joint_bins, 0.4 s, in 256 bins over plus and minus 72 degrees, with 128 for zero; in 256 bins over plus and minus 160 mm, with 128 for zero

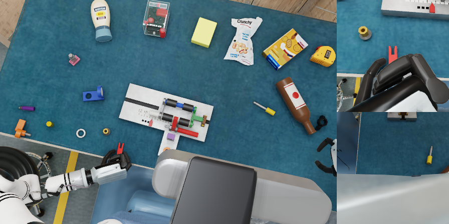R joints 19 -37 3 -105 -81 50 23, 334 -421 191, 4 58 -82, 100 -6 0, 25, tips -31 81 134, -35 121 133, -30 80 72, -46 83 67, -64 89 60. L joints -19 -99 15 -57 127 79 80, 233 186 11, 65 1 -76, 2 -100 0, 25, tips 34 79 134, 39 121 132, 32 81 71, 49 85 65, 65 90 57. Camera 194 1 1125, 19 4 -98, 20 -98 0

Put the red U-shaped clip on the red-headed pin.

128 128 128 128 128 128 128 80 128 128 128 128 128 128 128 128 128 128 128 128 128 128 128 128 125 128 133 128 130 126 60 128 128 128 128 128 128 128 128 128 128 128 128 128 128 128
